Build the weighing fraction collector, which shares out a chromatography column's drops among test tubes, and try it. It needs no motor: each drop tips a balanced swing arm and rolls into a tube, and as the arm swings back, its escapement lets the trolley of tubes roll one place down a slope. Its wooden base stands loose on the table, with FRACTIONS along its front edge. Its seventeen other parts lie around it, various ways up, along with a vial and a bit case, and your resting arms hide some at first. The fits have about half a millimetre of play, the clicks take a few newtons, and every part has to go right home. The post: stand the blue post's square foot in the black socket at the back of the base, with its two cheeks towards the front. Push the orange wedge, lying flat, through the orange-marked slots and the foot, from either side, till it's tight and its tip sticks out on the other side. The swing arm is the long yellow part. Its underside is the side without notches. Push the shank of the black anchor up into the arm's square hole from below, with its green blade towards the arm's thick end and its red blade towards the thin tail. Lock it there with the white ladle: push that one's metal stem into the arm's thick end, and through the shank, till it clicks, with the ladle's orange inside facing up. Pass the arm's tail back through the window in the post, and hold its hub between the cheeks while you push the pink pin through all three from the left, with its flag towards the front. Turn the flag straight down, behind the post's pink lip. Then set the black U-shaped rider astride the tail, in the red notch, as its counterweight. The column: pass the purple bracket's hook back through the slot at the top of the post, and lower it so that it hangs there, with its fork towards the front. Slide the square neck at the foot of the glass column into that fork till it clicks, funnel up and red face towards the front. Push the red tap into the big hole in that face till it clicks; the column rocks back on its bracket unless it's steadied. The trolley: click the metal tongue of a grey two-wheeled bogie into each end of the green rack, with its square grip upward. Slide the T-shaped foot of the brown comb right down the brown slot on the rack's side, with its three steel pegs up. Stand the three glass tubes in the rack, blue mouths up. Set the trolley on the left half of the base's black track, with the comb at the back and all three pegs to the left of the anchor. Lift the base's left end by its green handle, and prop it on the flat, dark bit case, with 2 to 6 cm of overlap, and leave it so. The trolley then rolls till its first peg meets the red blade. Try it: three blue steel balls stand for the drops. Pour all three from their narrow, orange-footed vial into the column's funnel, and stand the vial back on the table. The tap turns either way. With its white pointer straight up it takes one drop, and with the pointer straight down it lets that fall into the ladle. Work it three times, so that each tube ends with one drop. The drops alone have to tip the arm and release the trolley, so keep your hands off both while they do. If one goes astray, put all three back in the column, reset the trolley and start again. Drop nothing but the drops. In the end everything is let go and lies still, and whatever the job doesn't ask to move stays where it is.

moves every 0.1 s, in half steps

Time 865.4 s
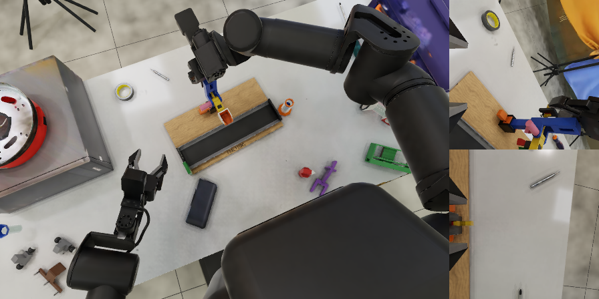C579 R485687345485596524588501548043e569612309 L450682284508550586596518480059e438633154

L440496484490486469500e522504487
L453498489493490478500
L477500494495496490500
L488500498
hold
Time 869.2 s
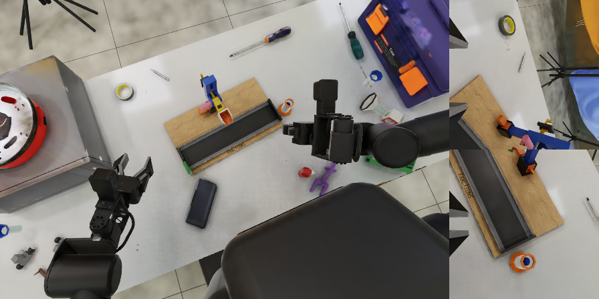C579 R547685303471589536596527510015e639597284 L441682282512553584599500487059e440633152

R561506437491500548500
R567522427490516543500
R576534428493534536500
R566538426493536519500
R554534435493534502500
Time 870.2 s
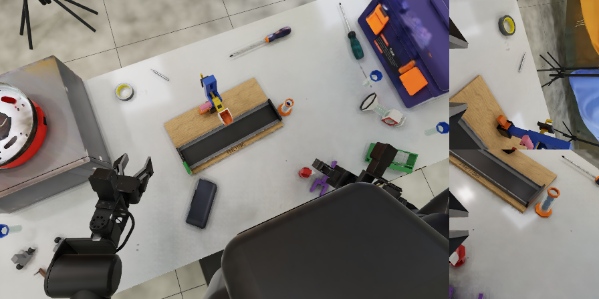C579 R572695277470580552582550472015e641610274 L441682282512553584599500487059e440633152

R519524466495516479500
R519524471496514477500
R520524473498514476500
R520526473497514473500
R520528473496514471500e495542451
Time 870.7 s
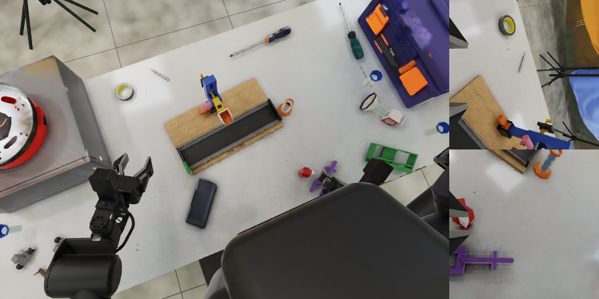C579 R577701270494586551587530460015e635624271 L441682282512553584599500487059e440633152

R515522482498512476500e511524436
R516518485499512480500
R516516485499510480500
R517514483499510480500
R520514482496510482500
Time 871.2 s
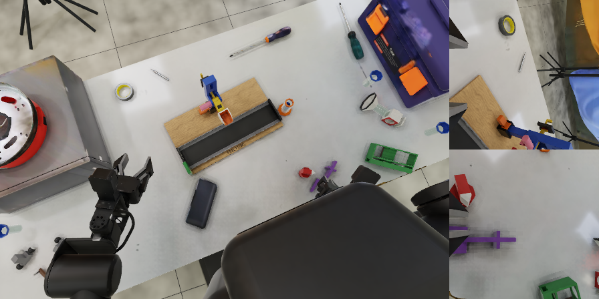C579 R581706266517585549587510452015e639628249 L441682282512553584599500487059e440633152

R521516482495510479500
R517512487497508484500e501502411
R517508489500508489500
R510504495500504494500
hold
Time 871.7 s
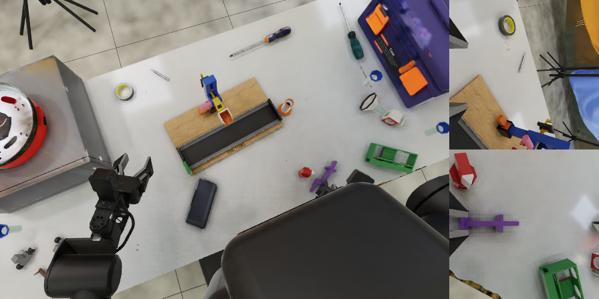C579 R583708263528584547586500448015e640629234 L441682282512553584599500487059e440633152

hold
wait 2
R504514508
R510526514
R513536524
R515542529e494504481
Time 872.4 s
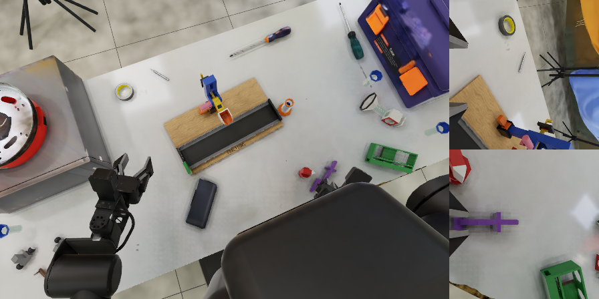C579 R585714266528584547586500449015e639630235 L441682282512553584599500487059e440633152

R515540529e494504475
R517534517
R513528517
R508518514
R505514515
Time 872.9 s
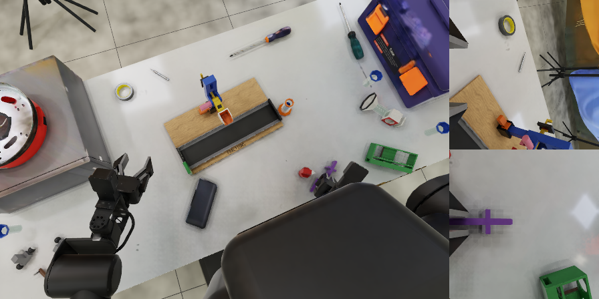C579 R588722270528584547585500448015e638631232 L441682282512553584599500487059e440633152

R502514511e496504488
R504512512e495502483
R506512507
R506512507
R504512506
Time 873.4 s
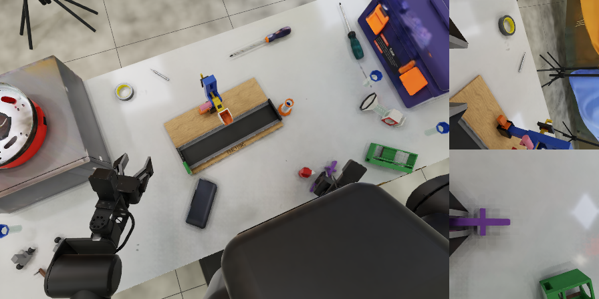C579 R589725272528584547585500448015e637631230 L441682282512553584599500487059e440633152

R503510510
R502506507500500500485
R500500506500500500485
R499500504500500500493
R499500504500500500493
R499500504500500500493
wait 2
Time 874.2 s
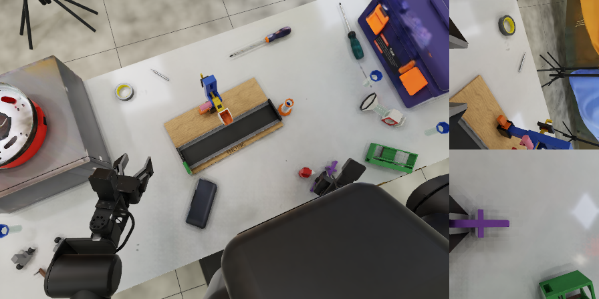C579 R589726273529584547585500448008e637632231 L441682282512553584599500487059e440633152

hold
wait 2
R502488501
R502476501
R493436502499498502493
R484402503499494502493
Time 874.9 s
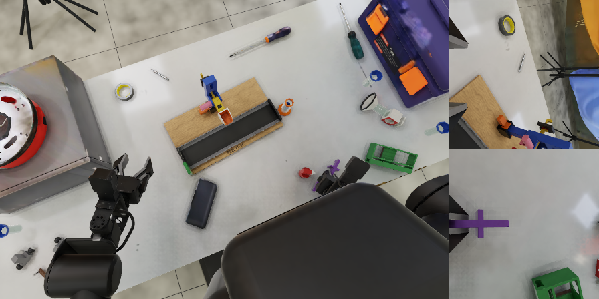C579 R589717273528584546586499449008e640628234 L441682282512553584599500487059e440633152

R463410536495482509493e537450539
R449432562488474515493e532452563
R443462592487470517493
R435490606489466517493
R422484601498464512493
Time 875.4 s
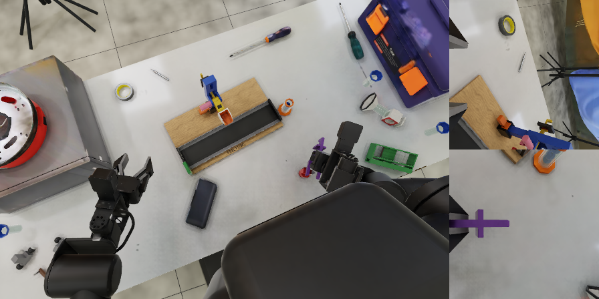C579 R574707290506592539596506473008e644620250 L441682282512553584599500487059e440633152

R410472588501462509493
R399460565502464505493
R396448556508464503493
R389444534508466503493
R390440526510468502493
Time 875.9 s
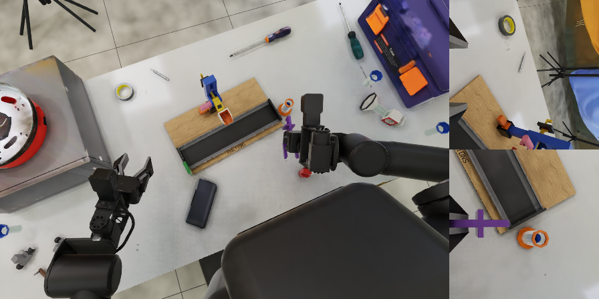C579 R549697302491591540600507506008e635629262 L441682282512553584599500487059e440633152

R386436514510468502493
R390434510511468500493
R388436514511468500493
R389440519511470500493
R389448529511472498493
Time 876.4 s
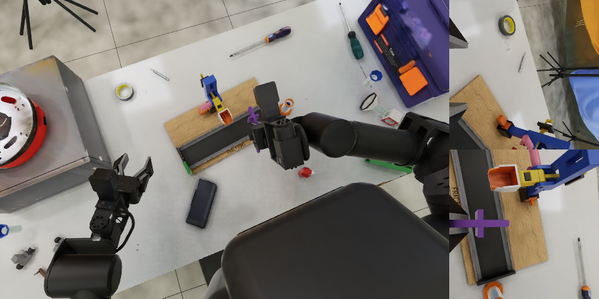C579 R521682305481588543594503534008e616640274 L441682282512553584599500487059e440633152

R388456538511474498493
R404474552511480500493
R418490561509484499493
R447506551503492499493
R468508540
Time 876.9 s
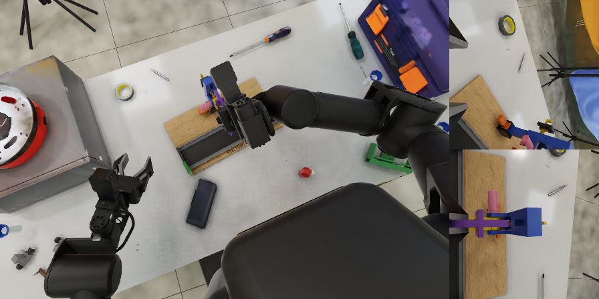C579 R501679316475586545588501548008e598638289 L441682282512553584599500487059e440633152

R489508519
R496504505e497492509
Re500494506
hold
hold
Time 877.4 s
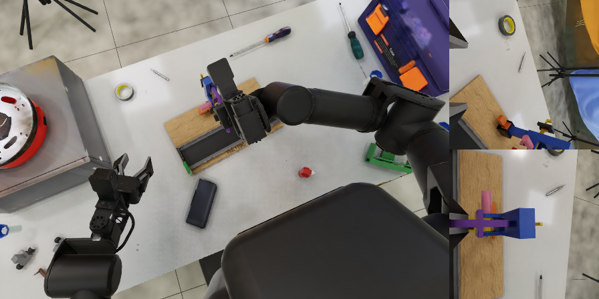C579 R500679318475586544588501548008e597637291 L441682282512553584599500487059e440633152

hold
R502502501497500497493
R502504501492500493493
R499502502489500494493
R497500501489500494493e490476526
R499500504492500493493e491470531
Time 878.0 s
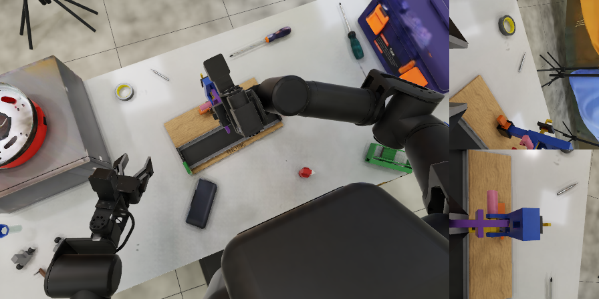C579 R500680317479590537588501548008e595635293 L441682282512553584599500487059e440633152

R502500507493498491493
R502500507495500496493
R495498507
R496500505e501476520
R495498507e502470524
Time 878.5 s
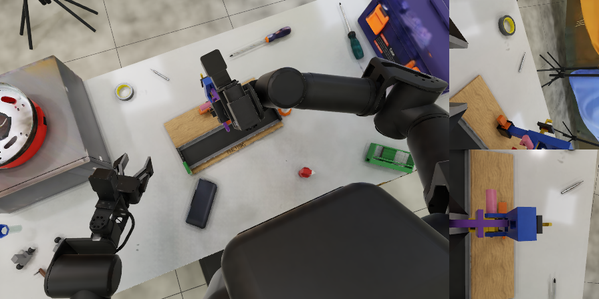C579 R500680318482592534588500548008e593630298 L441682282512553584599500487059e440633152

R501498509
R497500503
R499502504
R496500505e498476518
R493500508e496470522
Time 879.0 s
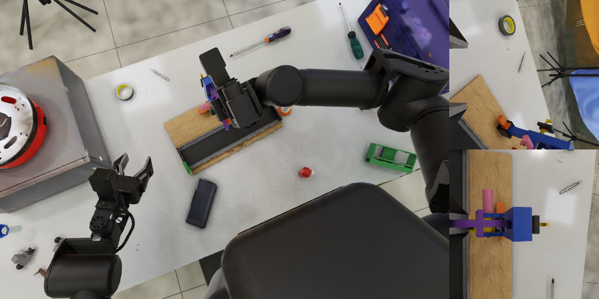C579 R499680319482592533588500548008e593627301 L441682282512553584599500487059e440633152

R496498516
R494498515
R500500500500500500493
R500500500
hold
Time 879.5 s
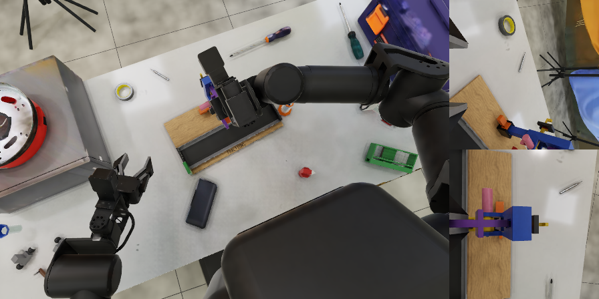C579 R499680320482593533587499549008e593624302 L441682282512553584599500487059e440633152

R499500504
R498498506
R497498508
R497498508
R497498508e497490508
R497498508e497490508
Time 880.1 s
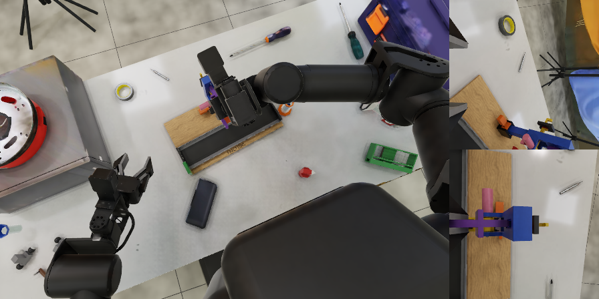C579 R498681320482593533587500549008e593624303 L441682282512553584599500487059e440633152

R498498506
R498498506
R498498506
R498498506
R498498506
R502498501
R506498496
R506496496
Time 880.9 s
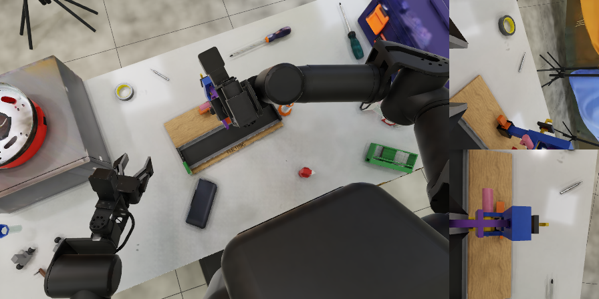C579 R499680319482593533587500549008e593623303 L441682282512553584599500487059e440633152

R505498493e505484508
R505500491e507480511
R505500493
hold
hold
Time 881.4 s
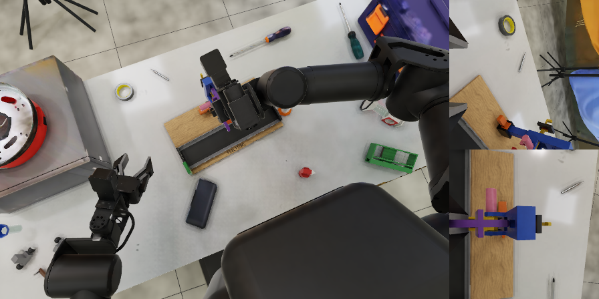C579 R500680318482592533587499549008e594621304 L441682282512553584599500487059e440633152

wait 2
R500498500
R499498502499502497493
R499498504
R494498504e493480512
R494500504e494476515
R497498508
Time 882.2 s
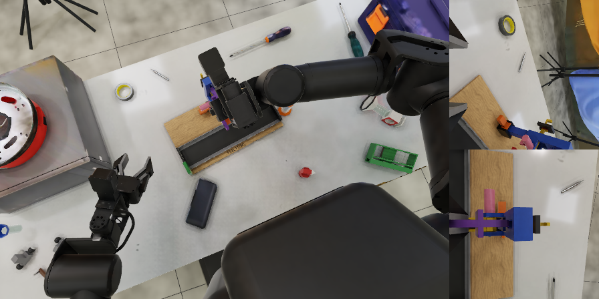C579 R499680319483593533588499548008e593618306 L441682282512553584599500487059e440633152

R500500506
R498500506
R495502509e494480511
R493502512e491476514
R493498514
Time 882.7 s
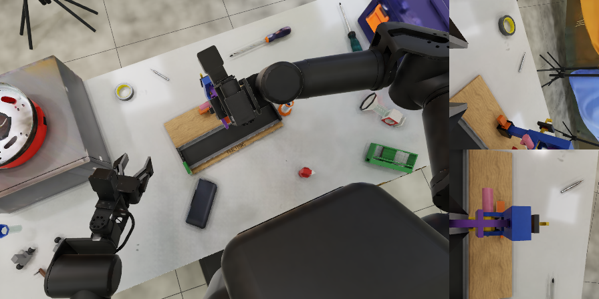C579 R499680320483593532587499549008e592615308 L441682282512553584599500487059e440633152

R500500500500500500493
R500500500
hold
R499500504
R498500506
